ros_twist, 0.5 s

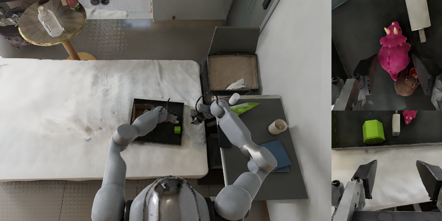R 552 -189 153, 14 40 -91, 98 -18 7, 54. L 633 -43 22, 32 -26 -91, -82 40 -40, 48. Camera 41 17 1451, 41 -2 -91, -3 -100 1

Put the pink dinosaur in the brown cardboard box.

right_twist: {linear: {x: 0.000, y: 0.000, z: 0.000}, angular: {x: 0.00, y: 0.00, z: 0.00}}
right_gripper: {position: 0.054}
left_twist: {linear: {x: 0.002, y: 0.001, z: 0.001}, angular: {x: -0.01, y: 0.00, z: 0.00}}
left_gripper: {position: 0.033}
